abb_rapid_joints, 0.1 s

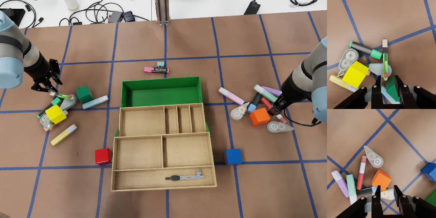R joints 72 -88 118 -118 -87 118, 467 -369 132, -4 7 -100, -70 71 8, 29. L joints -73 -111 -100 -59 90 -54, 602 416 110, 0 0 -100, 95 -33 0, 29. Camera 183 -30 793, 41 4 -91, -1 -100 -5
T_ROB_R: MoveAbsJ [71.9,-87.9,118.2,-118.2,-86.9,117.8], vmax, fine, tool0;
T_ROB_R: g_MoveTo 28.9;
T_ROB_L: MoveAbsJ [-73.4,-110.7,-100.0,-59.0,89.9,-54.3], vmax, fine, tool0;
T_ROB_L: g_MoveTo 29.4;

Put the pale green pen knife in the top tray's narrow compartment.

T_ROB_R: MoveAbsJ [65.3,-79.4,114.1,-121.0,-86.7,121.9], vmax, fine, tool0;
T_ROB_R: g_MoveTo 29.0;
T_ROB_L: MoveAbsJ [-73.4,-110.8,-99.9,-59.0,89.9,-54.3], vmax, fine, tool0;
T_ROB_L: g_MoveTo 30.1;
